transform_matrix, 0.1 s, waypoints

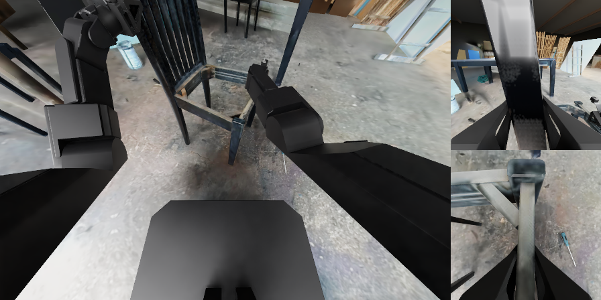R 817 -152 394, 52 -22 -82, -39 -92 0, 23. L 781 295 696, 91 -39 14, -39 -92 0, 46. Base. Camera 218 23 808, 50 -2 -86, 0 -100 2
right matrix: 0.758 -0.389 0.523 0.817 -0.318 -0.921 -0.224 -0.152 0.569 0.004 -0.822 0.394; gripper: 0.023
left matrix: -0.131 -0.394 0.910 0.781 0.061 -0.919 -0.389 0.295 0.990 0.005 0.144 0.696; gripper: 0.046
base: 0.000 0.000 0.000

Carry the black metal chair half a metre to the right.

right matrix: 0.761 -0.380 0.526 0.817 -0.310 -0.925 -0.218 -0.152 0.570 0.003 -0.822 0.394; gripper: 0.000
left matrix: -0.123 -0.387 0.914 0.780 0.058 -0.922 -0.382 0.300 0.991 0.006 0.135 0.696; gripper: 0.001
